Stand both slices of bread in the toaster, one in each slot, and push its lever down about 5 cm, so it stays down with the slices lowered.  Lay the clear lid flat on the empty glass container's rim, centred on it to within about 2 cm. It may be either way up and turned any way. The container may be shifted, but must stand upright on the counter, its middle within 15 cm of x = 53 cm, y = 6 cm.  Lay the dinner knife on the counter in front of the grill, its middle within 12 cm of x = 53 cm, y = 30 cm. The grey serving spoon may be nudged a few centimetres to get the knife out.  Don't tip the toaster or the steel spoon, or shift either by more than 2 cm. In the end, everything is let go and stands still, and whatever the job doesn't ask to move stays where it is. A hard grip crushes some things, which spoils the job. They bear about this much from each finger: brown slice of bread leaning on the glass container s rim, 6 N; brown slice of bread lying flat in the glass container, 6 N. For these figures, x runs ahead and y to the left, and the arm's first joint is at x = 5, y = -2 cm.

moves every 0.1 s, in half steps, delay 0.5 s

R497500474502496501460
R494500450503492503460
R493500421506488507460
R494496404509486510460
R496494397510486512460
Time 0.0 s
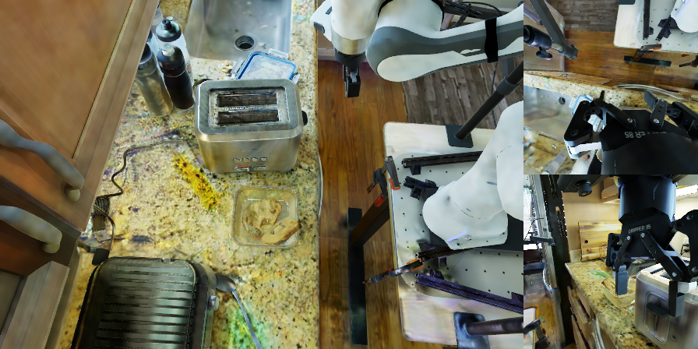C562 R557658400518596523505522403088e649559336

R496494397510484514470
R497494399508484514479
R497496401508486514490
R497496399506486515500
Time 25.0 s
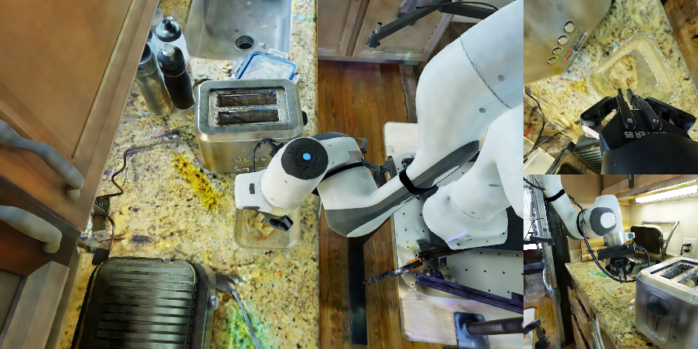C562 R504694325480598508573521435019e609562334

R501514504500502500540
R501520504498502501540
R499522502498502501540
R497526503497502503540
R494528502497502503537
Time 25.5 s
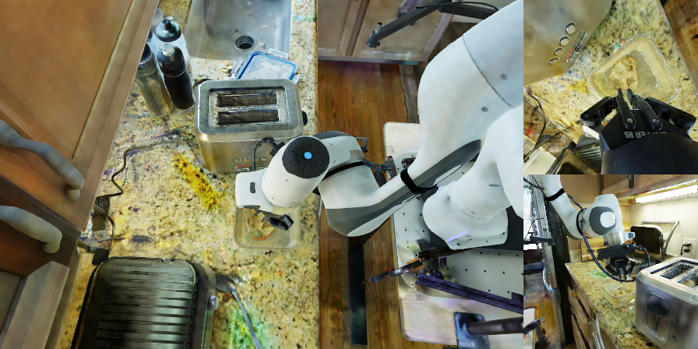C562 R504694325480598508573521435021e609562334

R494530502497502503528
R495530504496502501519
R495528504496502501509
R495528504
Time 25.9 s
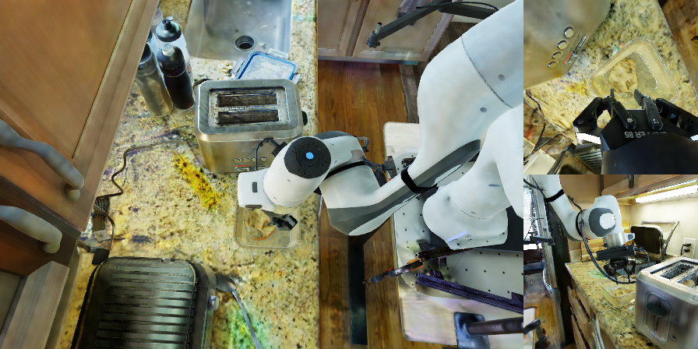C562 R505695326480598509572521434060e609562334

R495528504497504503500
R495528504
R494530502
R492530502
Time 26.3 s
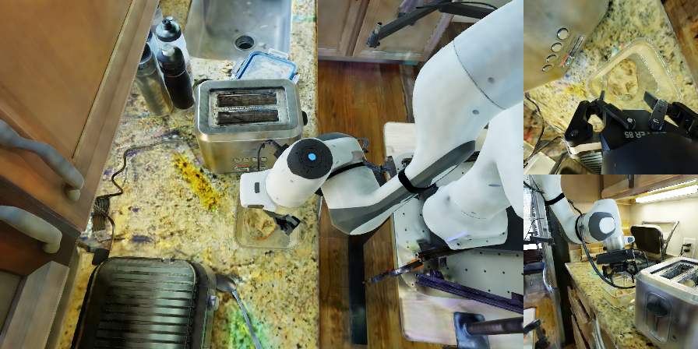C562 R506698326479597508572521434088e607562334

R492530500
R491530498
R491530498
R491530498
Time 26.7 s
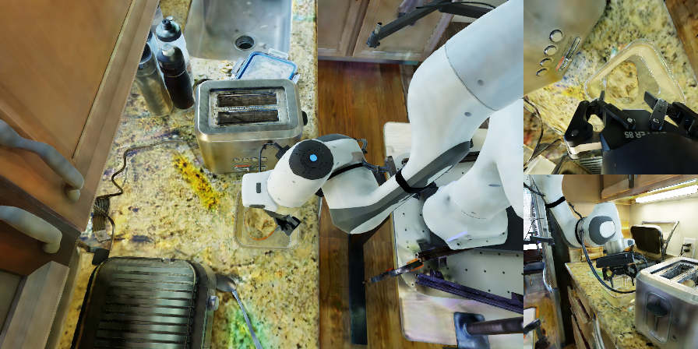C562 R506701327478597508571521433088e606563335

R491530496
R491530496
R489526497
R489524497
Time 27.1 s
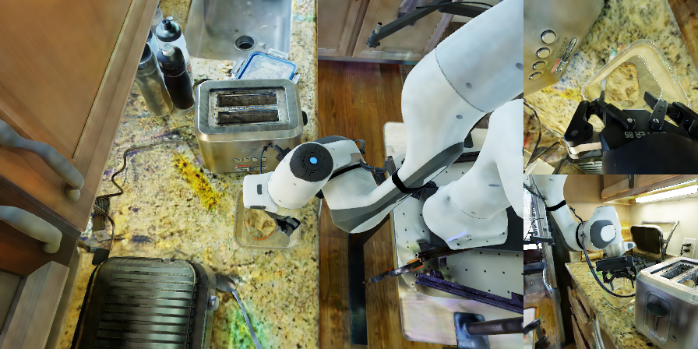C562 R506704327478597508571521432088e603564335

R489524497
R487524497
R487524497
R487524497
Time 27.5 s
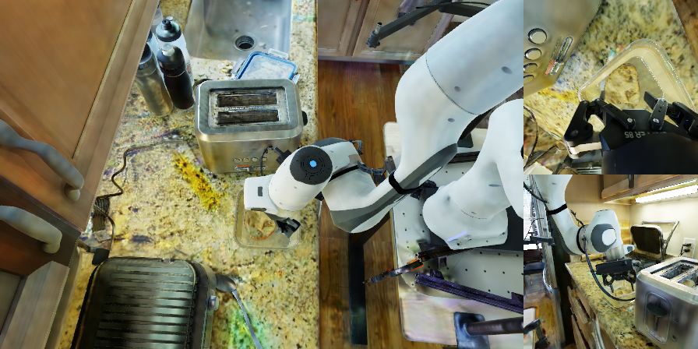C562 R506706327478597507571521432088e601565335

R486524496
R484524496
R500500500
hold
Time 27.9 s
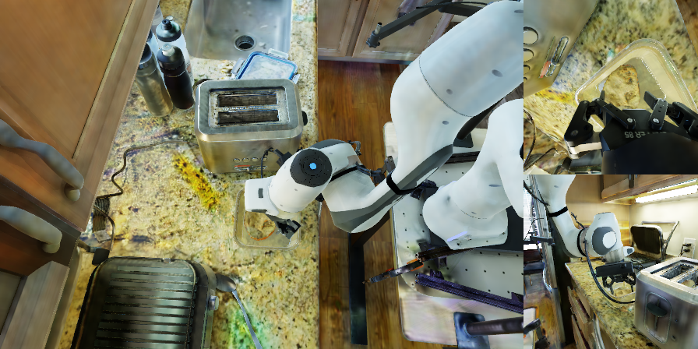C562 R507709327478597507571521432088e600566335

hold
hold
R492500502
R487498504
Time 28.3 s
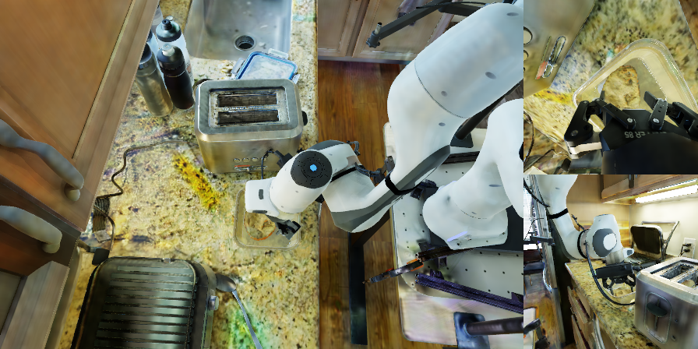C562 R507710327478597508571521432089e599566335

R487498504498500499500
R482500503492500494500
R477504500489500489500
R479508500485498483500
R483516499481498478500
R488518493484496481500
R489518491487496485500
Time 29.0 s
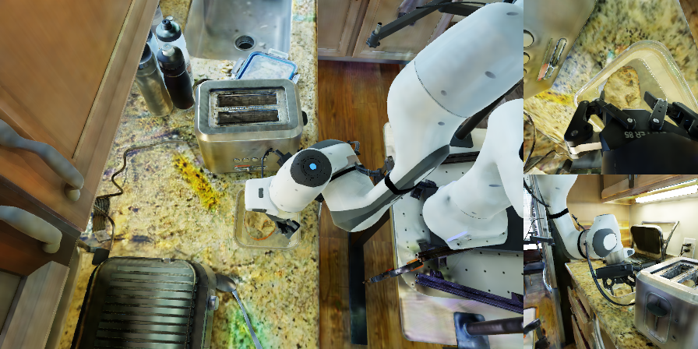C562 R507710328478597507570521431088e599566336

R490516488493496490500
R490512486493496491500
R490508488496498493500
R489506491496498495500
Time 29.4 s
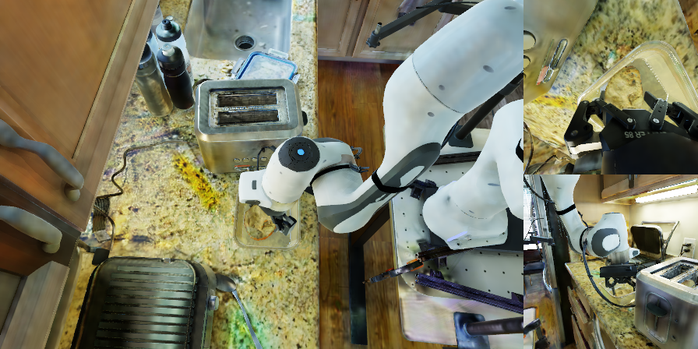C562 R506709329483599501570512430088e598566337

R490506493496498495500
R490506494
R493506496
R496504499
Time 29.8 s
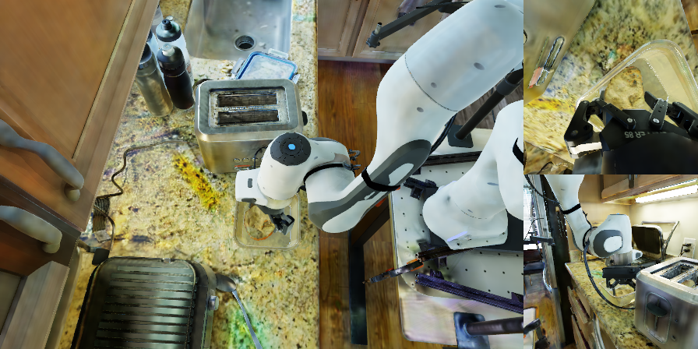C562 R506711328487599498571508430088e596567339

hold
hold
hold
hold
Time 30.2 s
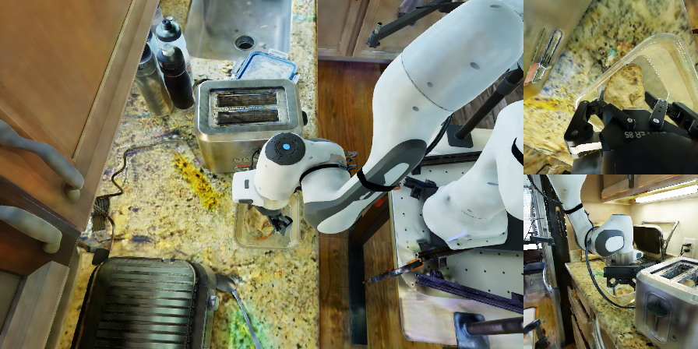C562 R505711328488599496571506430088e595568339

hold
hold
hold
hold
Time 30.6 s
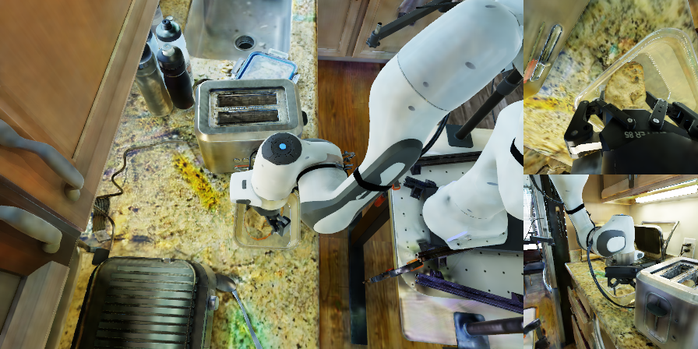C562 R504711327489599496572505430088e595568339

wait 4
R504500501500500500490
R504500501500500500490
R502500501500500500493
R504504501
R504504499
R504504499
R504504499
R504504499
R504504499
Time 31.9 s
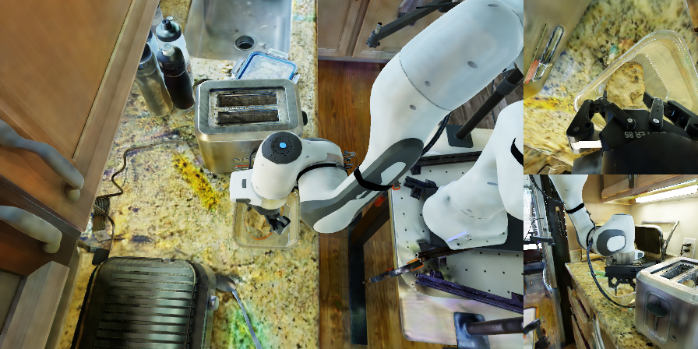C562 R504711327489599496571505430078e595568339

R504504499
R504504499
R504504499
R508504498502500493500
R513504494505500488500
R517504493506500484500
R516504489507500481500
R510502491508500483500
R502502491507502488500
R495492495506502492500
R491484496505504496500
R489454497506504498500
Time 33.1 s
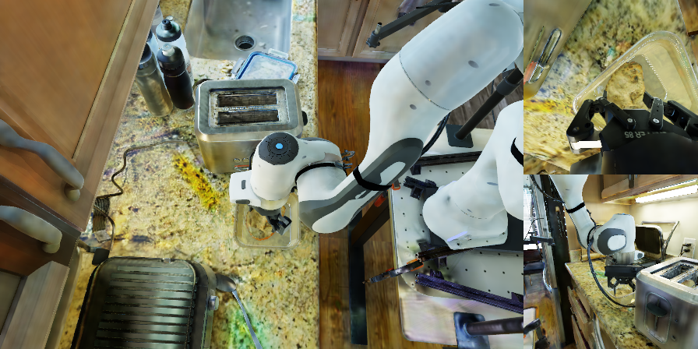C562 R506711327493600496572502431078e595568339

R487424497506504498500
R485384498504504501500
R484352496503504503500
R488354493
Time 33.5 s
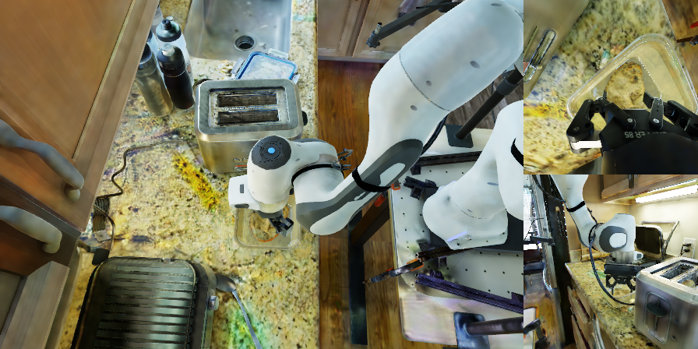C562 R508711326500600498573498431078e595568338

R492370492
R494410493
R494444493
R494468493
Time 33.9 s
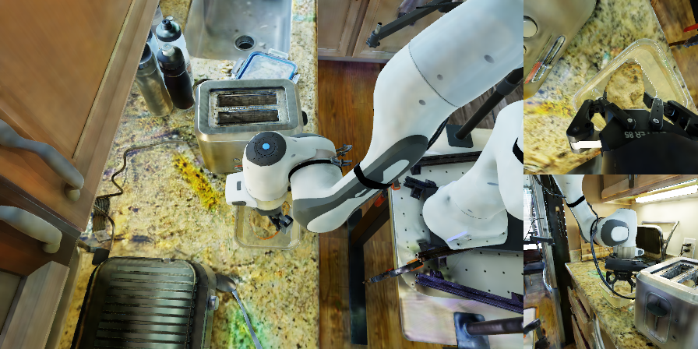C562 R508703327502600499572498431078e599566337

R492478492
R492482494
R494484493
R497488497
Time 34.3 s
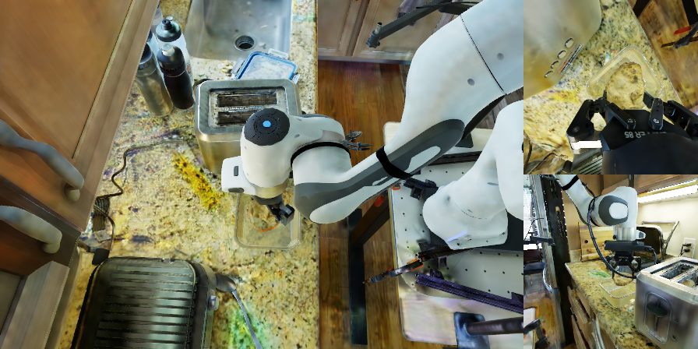C562 R508689327501600500572499430078e608562335

R499494498
hold
hold
hold
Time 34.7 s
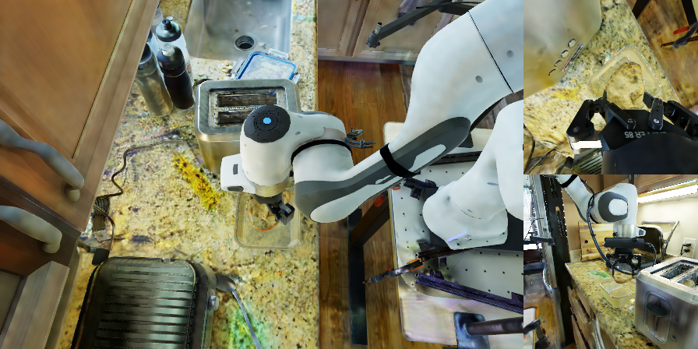C562 R507688326500600499572499430078e609562335

hold
R499476504490496503500
R498450509481490507500
R497414518470482512500
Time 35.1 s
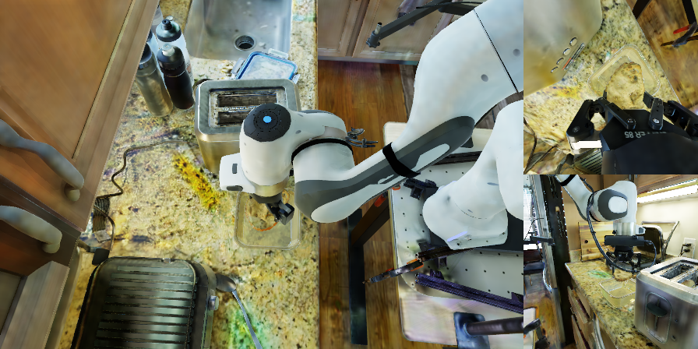C562 R507686326500600499572500431078e610562335

R495388528465478516500
R497378534461474517500
R498378536460472519500
R495392541458472520500
R492404546458472520500
R489422557458472520500
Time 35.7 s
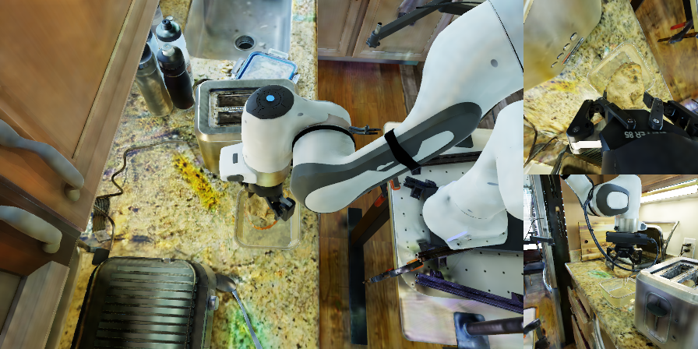C562 R506680325497599488575494434078e614561335

R485436564457474518500
R480446570457474518500
R475452573457474518500
R471458576457474518500
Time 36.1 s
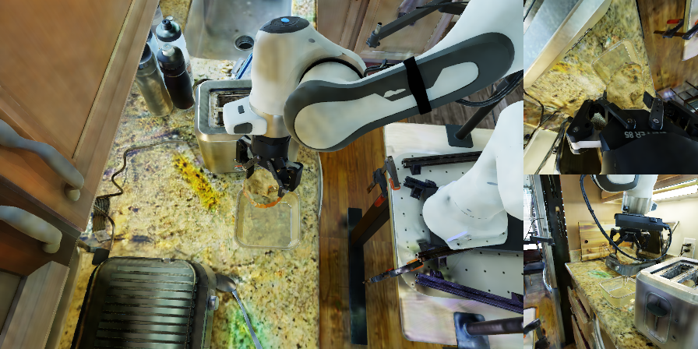C562 R506660329491593463584487447078e622559335

R468462578457474518500
R467470582455474517500
R465478584455474517500
R465494591457474516500
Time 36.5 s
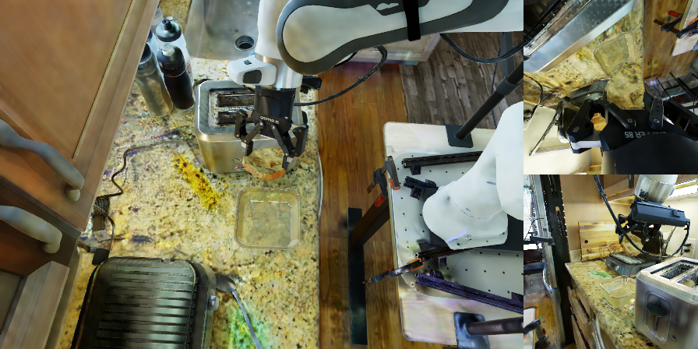C562 R506648337489581442591485462078e621559339

R462506596457474516500
R464518595459474516500
R465524591463476515500
R468528579470482512500
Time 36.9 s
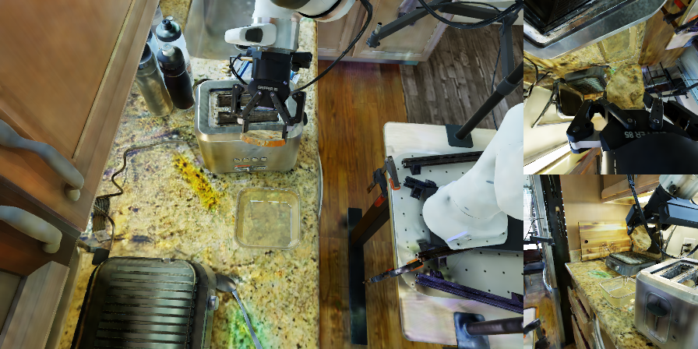C562 R505640344491566426596486476078e614561345

R472526570474484509500
R475522559479486508500
R478520554483488507500
R480518547487490506500
